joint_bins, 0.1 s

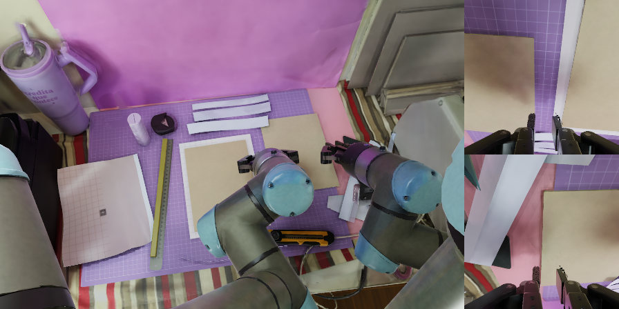R joints 66 -67 147 -208 -70 -18, 516 -285 48, 66 9 -74, -6 100 8, 22. L joints 26 -61 117 -166 -58 -62, 508 -113 51, 60 -3 -80, -6 99 -8, 22. Camera 149 2 779, 45 -5 -89, -10 -100 0

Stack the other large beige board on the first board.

128 128 128 128 128 128 64 128 128 128 128 128 128 65
